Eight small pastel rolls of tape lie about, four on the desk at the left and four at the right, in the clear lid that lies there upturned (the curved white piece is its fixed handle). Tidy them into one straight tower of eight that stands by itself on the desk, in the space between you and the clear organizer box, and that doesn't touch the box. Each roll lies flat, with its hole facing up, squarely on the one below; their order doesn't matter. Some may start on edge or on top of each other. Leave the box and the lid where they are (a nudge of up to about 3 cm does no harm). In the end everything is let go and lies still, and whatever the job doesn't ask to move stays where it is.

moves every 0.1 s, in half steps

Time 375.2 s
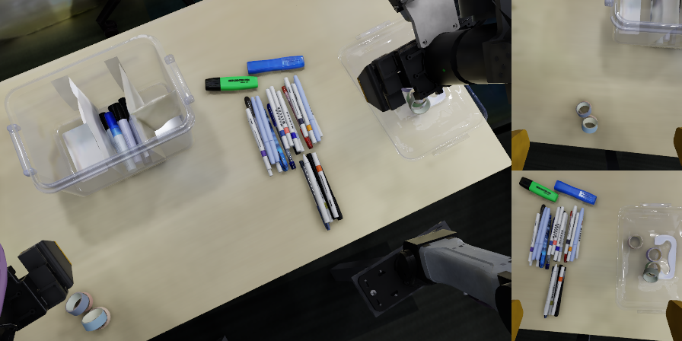C576 R548631325477588542588500548093 L426631254476589539586501551093

L492542490485490490492
L482582479470482483492
L479628474457476470486
L476650470451474466489
L474654467450472463484
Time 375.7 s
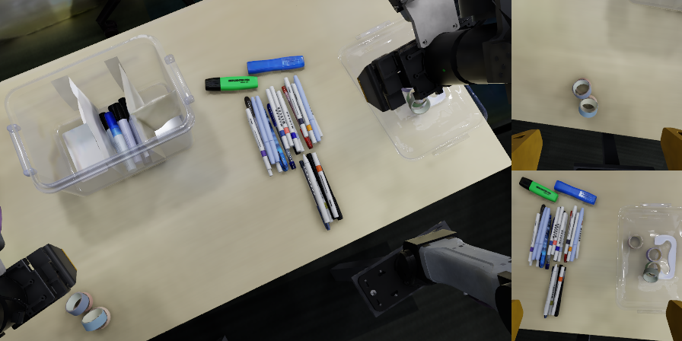C576 R548631325477588542588500548093 L425651251490598517581498558073

L471652467452472464490
L471642472458474466487
L474636474461478468492
L482610476472484477493
L490588479479488484500
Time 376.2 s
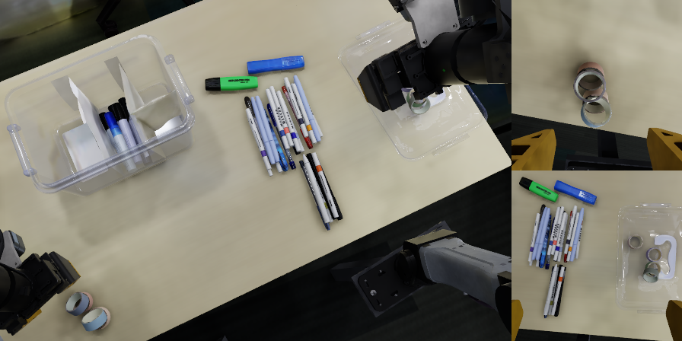C576 R548631325477588542588500548093 L420679247511599492573497568056

L498562482487492491500
L501548484490494493500
L506536480490494493500
L509528479490496493500
L507520481490496493500
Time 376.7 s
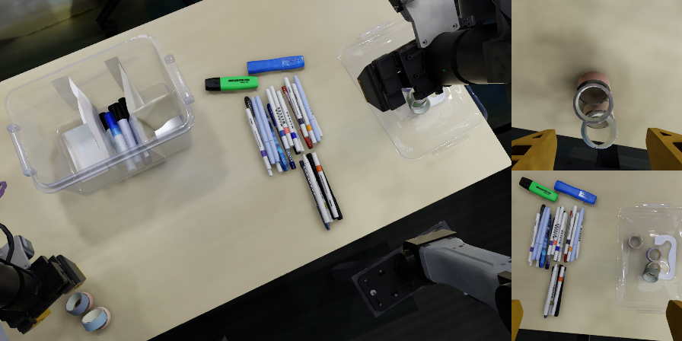C576 R548631325477588542588500548093 L419687247514599490572497569056

L509514482492496495500
L509510482492496495500
L509508482492496495500
L509506482492496495500
L509504482492496495500
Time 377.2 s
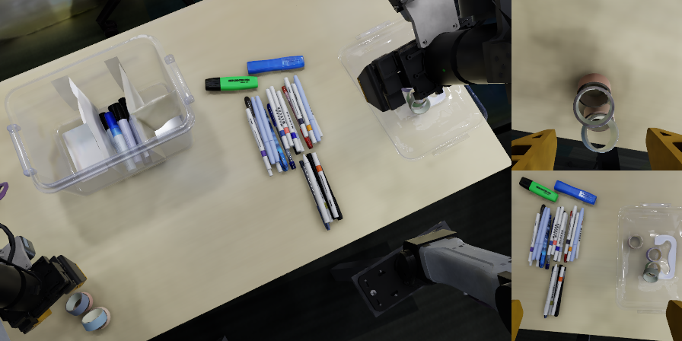C576 R548631325477588542588500548093 L419688246514599490572498570056

L508504484492496495500
L509504487492498495500
L509502489493500496500
L511498490494500494500
L510496492
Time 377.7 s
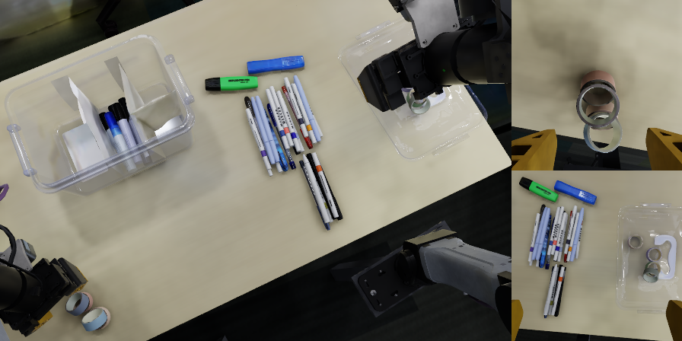C576 R548631325477588542588500548093 L420688245515598487571499571056

L509496494
L504498498
hold
hold
hold
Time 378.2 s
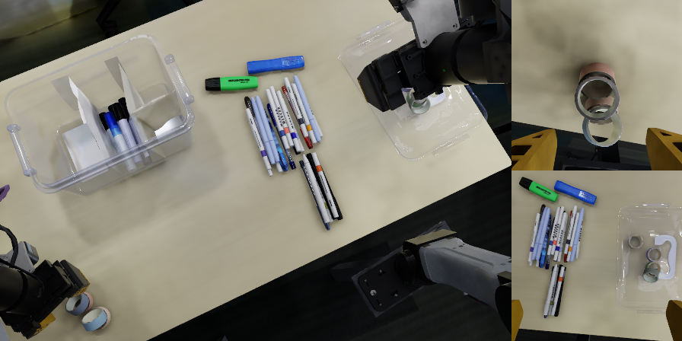C576 R548631325477588542588500548093 L421688244517597485571498571056

L498498503
L498498503
L498498503
L498498503
L498498503
L498498503
L498498503
L498498503
L498498503
L493508503
L489520502
L490534501
L492546502500500500500
L494550501
L501554498500502500500
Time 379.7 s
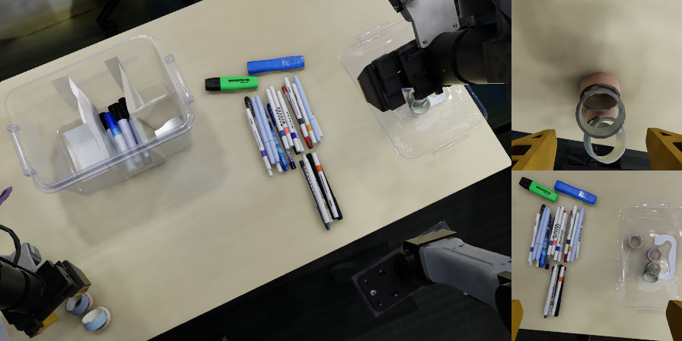C576 R548631325477588542588500548093 L420693244519597484570498571056

L502544497500502500500
L501536498
L500526500
L498520499
L497516501
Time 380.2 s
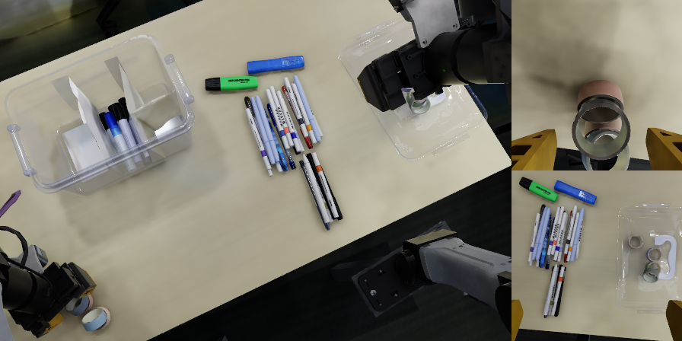C576 R548631325477588542588500548093 L421697243520597483570498571056

L497514501
L500514500
L500514500
L500512500
L497508501
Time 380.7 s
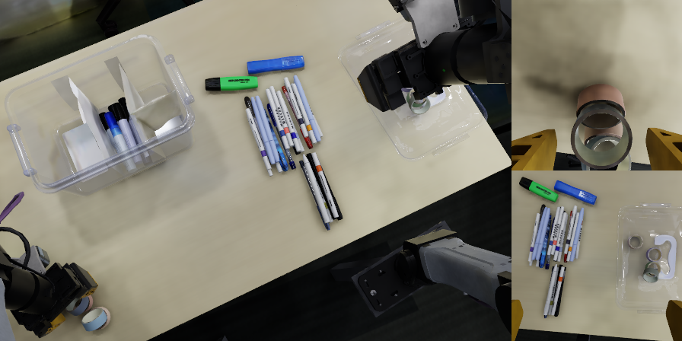C576 R548631325477588542588500548093 L421698243519597484570498571056

L497504501
hold
hold
hold
hold
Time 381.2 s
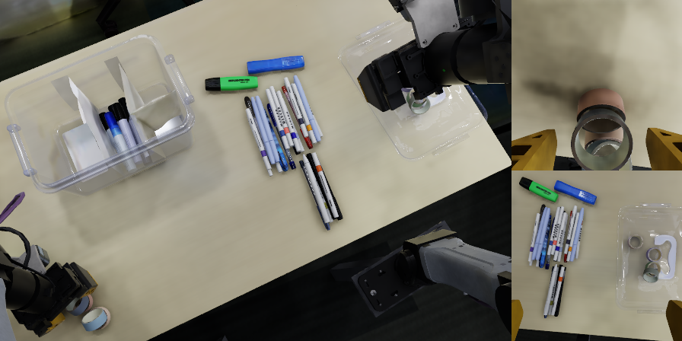C576 R548631325477588542588500548093 L421698243518597484570498571056

L501500498498500499460
L501500498498500499460
L501500498498500499463
L501500498498500499463
L501500498498500499463
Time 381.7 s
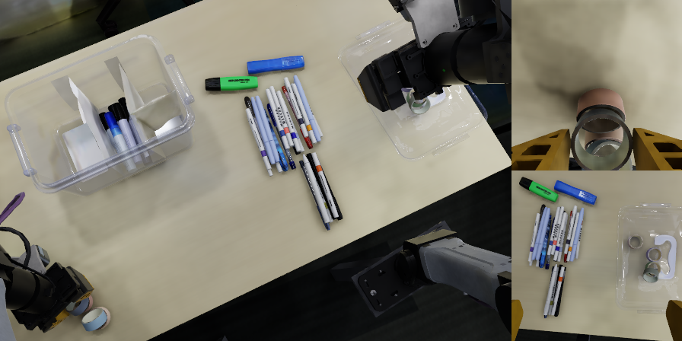C576 R548631325477588542588500548093 L421699243518597484570498571037

R513526525502492497495 L508480491494500494490
R524552551502484494495 L517460485492500490490
R542586568497484491490 L512440489493498493490
R547600578493484488493 L505426496497498498490
R552610579490484489489 L499424509504496505490
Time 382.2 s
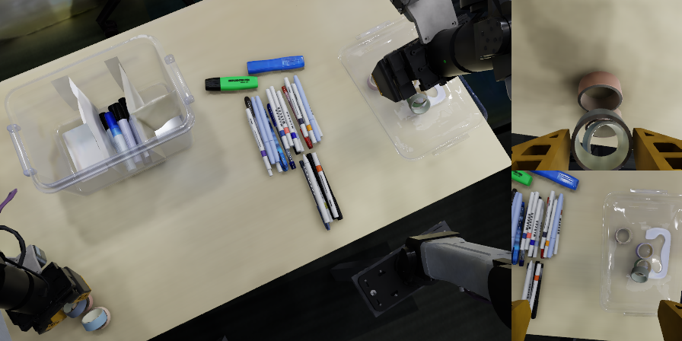C576 R557646333482592535587498549080 L421694243521596482570498571037

R553610580490484489493 L501424517510492511490
R555612576489484491489 L523424534518492521490
R555614574488484490493 L544422550524492530490
R554616571487486491490 L580426568534498536490
R555618566487488491493 L603440576539500539490
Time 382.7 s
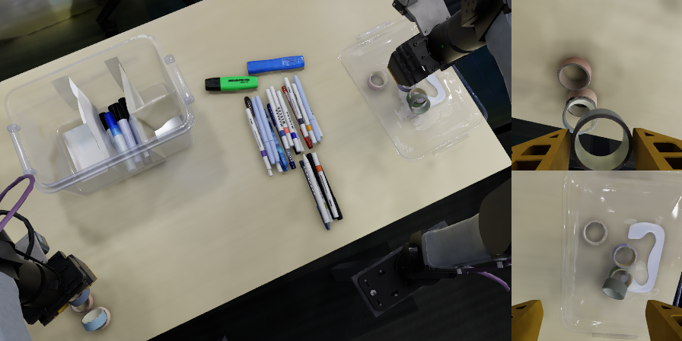C576 R569669346487597522585499553064 L429683249507599491573501569037

R552610560487490491492 L608456594549502541490
R547602552488492492495 L603462609559502545490
R534582539493492493500 L599482616567502543490
R525562531497494493500 L595494618572504539490
R519544519500494496500 L591522599565504532490
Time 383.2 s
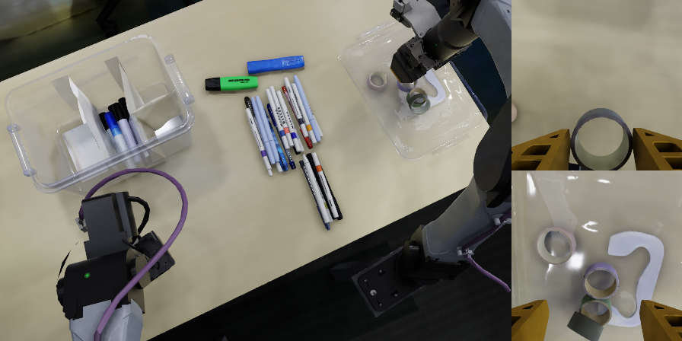C576 R575687354488598515584502555058 L455684263486598517583502556037

R515542507498496496500 L588540585559506524490
R513542494495496497500 L570544569547504516490
R510540488491498496500 L554538561540502512490
R508530488492498497500 L533520564534496506490
R508522491492498497500 L524516558527494503490
